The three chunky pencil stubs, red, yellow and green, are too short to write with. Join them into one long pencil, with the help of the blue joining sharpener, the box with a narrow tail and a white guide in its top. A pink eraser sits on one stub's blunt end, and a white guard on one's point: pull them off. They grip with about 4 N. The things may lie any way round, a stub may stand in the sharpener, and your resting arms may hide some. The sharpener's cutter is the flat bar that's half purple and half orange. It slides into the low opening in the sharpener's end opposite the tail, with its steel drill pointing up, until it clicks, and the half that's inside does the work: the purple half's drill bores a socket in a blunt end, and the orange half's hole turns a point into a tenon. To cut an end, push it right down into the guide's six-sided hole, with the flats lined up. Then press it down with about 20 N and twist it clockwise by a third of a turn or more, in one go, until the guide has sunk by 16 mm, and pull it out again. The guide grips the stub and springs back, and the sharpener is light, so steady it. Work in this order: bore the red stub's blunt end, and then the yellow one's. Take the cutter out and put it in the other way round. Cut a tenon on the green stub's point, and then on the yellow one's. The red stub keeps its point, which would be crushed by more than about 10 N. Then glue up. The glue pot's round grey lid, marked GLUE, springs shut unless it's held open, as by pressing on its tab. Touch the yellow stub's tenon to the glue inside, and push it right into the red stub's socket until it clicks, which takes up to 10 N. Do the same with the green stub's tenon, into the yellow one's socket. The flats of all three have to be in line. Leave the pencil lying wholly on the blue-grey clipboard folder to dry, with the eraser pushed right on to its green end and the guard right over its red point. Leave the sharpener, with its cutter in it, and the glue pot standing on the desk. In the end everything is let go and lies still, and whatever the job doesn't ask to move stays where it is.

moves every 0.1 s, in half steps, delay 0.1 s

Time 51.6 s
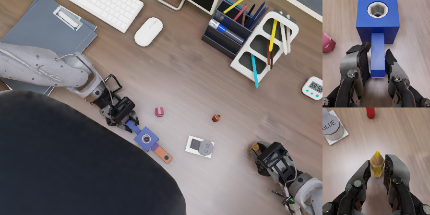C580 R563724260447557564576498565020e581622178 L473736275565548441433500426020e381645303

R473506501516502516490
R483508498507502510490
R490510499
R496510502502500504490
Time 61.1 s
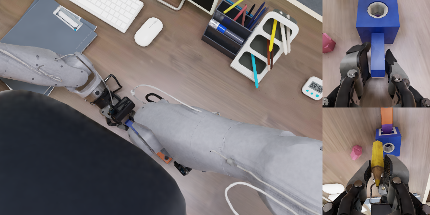C580 R491709266500600501427501432018e541588242 L473736275565548441433500426020e381645303

R473506501500494500490
R478506501500494500490
R481506499
R482504501500496500490
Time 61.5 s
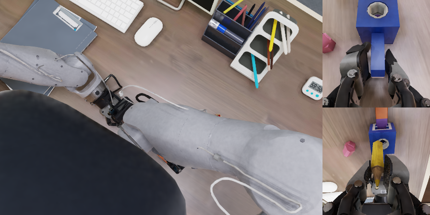C580 R487710266500600501429501429018e537590244 L473736275565548441433500426020e381645303

R482504501500496500490e501516506
R482504501500496500490e503518505
R484504500
R491502500
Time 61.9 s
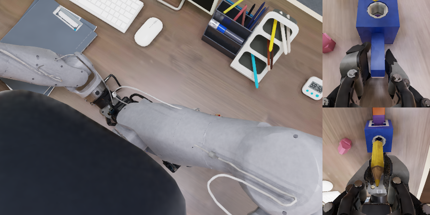C580 R484711266500600501431501427018e536592245 L473736275565548441433500426020e381645303

R497500499
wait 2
R498508501499496503490
R499516503
R503518501
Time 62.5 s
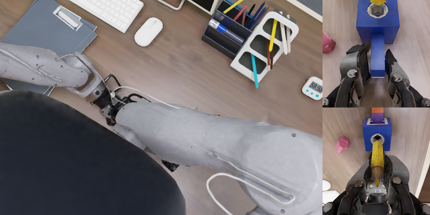C580 R483712266499600501432500426018e536593245 L473736275565548441433500426020e381645303

R502516499
R499516498
R499516498
R499514498
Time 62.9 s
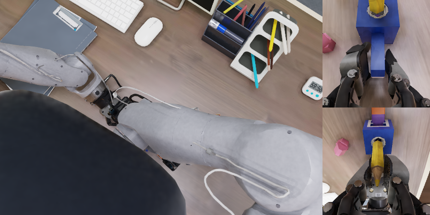C580 R483715267499600500432500426018e536595246 L473736275565548441433500426020e381645303

R502512499
R502512499
R500512500
R500512500
